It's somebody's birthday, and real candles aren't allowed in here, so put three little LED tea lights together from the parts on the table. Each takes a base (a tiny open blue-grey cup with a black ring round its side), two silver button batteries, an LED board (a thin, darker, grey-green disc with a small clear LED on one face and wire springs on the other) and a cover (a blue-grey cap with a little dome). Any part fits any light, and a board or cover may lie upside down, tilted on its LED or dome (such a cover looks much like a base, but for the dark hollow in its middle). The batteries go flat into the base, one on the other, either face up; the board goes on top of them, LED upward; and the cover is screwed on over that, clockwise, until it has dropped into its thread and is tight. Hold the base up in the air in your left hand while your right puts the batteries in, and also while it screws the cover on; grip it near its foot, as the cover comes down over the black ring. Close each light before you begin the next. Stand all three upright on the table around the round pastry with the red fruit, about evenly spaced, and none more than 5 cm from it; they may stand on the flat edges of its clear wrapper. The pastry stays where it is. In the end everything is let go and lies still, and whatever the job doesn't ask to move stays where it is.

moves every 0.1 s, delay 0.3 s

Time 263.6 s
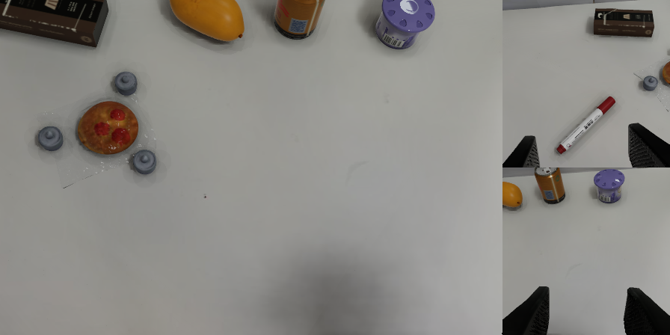C566 R577605282489552585599515504041 L422610282493554584600502507050

hold
hold
hold
hold
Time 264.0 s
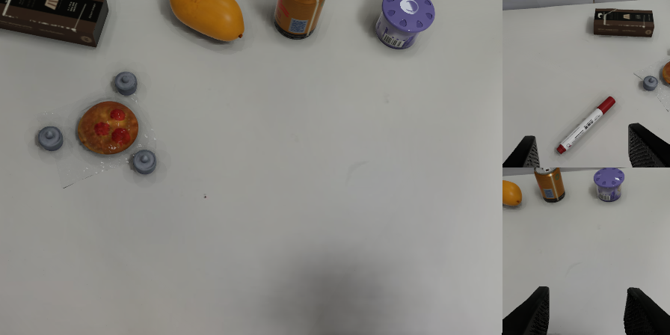C566 R577605282489552585599515504041 L422610282493554584600502507050

hold
hold
hold
hold
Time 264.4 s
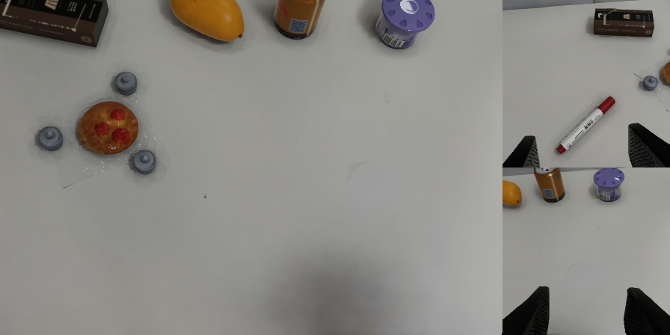C566 R577605282489552585599515504041 L422610282493554584600502507050

hold
hold
hold
hold
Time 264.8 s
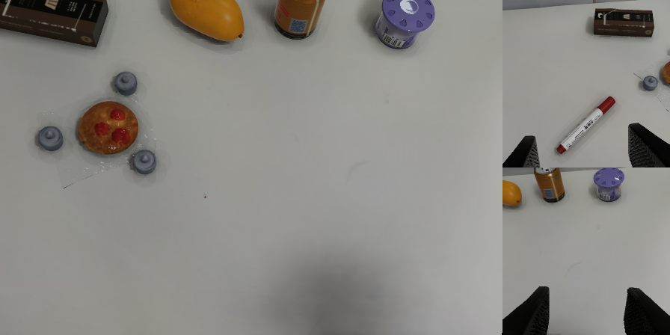C566 R577605282489552585599515504041 L422610282493554584600502507050

done
